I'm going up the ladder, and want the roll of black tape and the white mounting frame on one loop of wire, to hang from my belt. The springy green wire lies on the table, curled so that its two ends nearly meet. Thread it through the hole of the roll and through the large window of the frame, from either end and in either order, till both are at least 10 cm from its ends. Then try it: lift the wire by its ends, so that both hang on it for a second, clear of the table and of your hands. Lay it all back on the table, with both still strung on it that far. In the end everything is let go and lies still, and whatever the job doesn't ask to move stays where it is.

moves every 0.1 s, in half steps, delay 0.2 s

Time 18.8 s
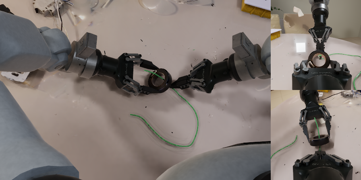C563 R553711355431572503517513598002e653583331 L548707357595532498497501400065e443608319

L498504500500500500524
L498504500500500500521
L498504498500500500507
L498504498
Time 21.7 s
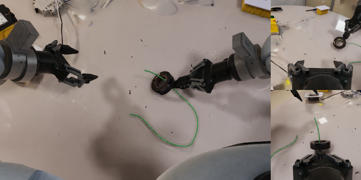C563 R553711355431572503517513598002e653583331 L495696359563566542562489423088e411581276

L442502500491478511500
L446502501493480509500
L447500503495480510505e489522447
L436506500491476511505
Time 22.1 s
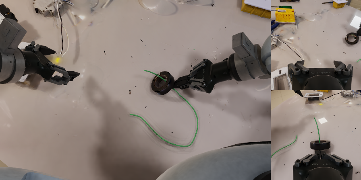C563 R553711355431572503517513598002e653583331 L484696359551572547574491433088e408583265

L447500505493478509500
L447498507495478510500
L443498504495478512500
L447500505495480510500
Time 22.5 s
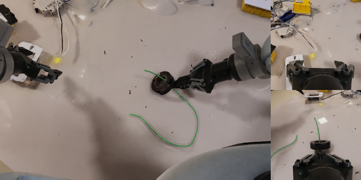C563 R553711355431572503517513598002e653583331 L473698359539578549583493445092e407586257

L475496506498490504500
L478498504498492504500
L472498503497490506500
L471498505497490506500
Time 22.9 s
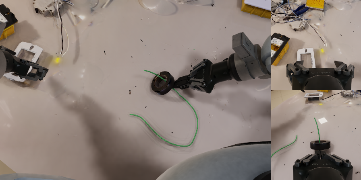C563 R553711355431572503517513598002e653583331 L464699359528582550589496455092e407588253

L480496504498492504500
L483496504500494502500
L485496505500494502500
L486498503
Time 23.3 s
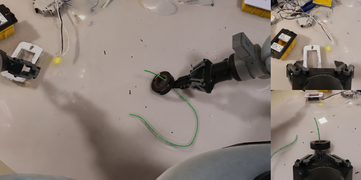C563 R553711355431572503517513598002e653583331 L459699359522584550592499461092e407589252

L489496505500496502500
L487498505500496502500
L490496503500496502500
L492496503
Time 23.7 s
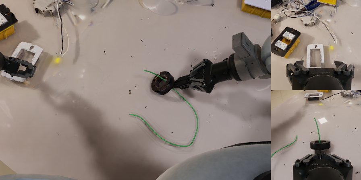C563 R553711355431572503517513598002e653583331 L456700359519585550593500464092e407589251

L498496504
L500496504
L500496504
L502496502
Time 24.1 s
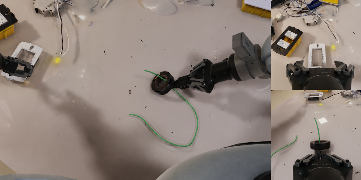C563 R553711355431572503517513598002e653583331 L455700359518585550594500466092e407589251

L502496502
L502496502
hold
hold
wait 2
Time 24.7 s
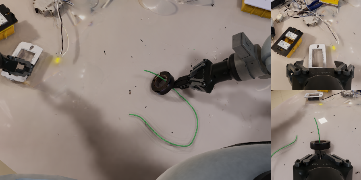C563 R553711355431572503517513598002e653583331 L455699360518585550594500466092e407589252

L501522510
L502542518
L495542510
L493536505
L495532508
L495530508
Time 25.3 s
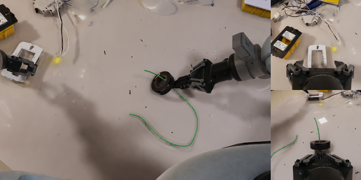C563 R553711355431572503517513598002e653583331 L456705363519584550594500466092e408584263

L495522508
L497518508
L497516506
L497512506
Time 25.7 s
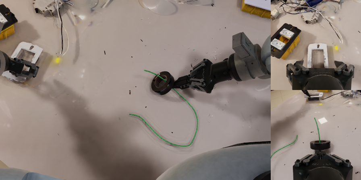C563 R553711355431572503517513598002e653583331 L456710364519585550594500466092e409583269

L497512506
L499512506
L497512506
L498508504
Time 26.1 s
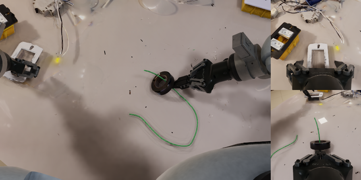C563 R553711355431572503517513598002e653583331 L457712366518585550594500466092e410582272

L498504502500500502460
L498504500500500502460
L498502500500500502460
L498502500498500500460
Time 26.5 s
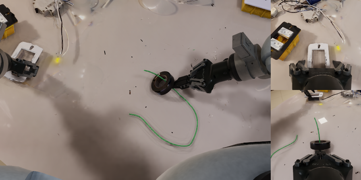C563 R553711355431572503517513598002e653583331 L457713366518585550594500466074e410582274

L500502498498500500460
L498502498500500500460
L498502498
hold
